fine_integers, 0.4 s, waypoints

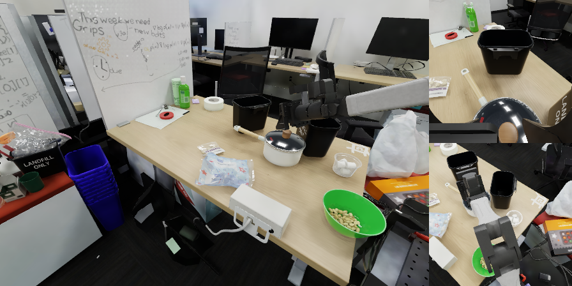R 616 -161 157, 85 -21 -49, -24 -97 1, 72. Camera 259 507 532, 64 -53 -55, -63 -78 1
61581,-16139,15682,25914,-3046,15137,7246

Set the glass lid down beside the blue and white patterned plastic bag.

61031,-16723,12649,26179,-3466,14459,7246
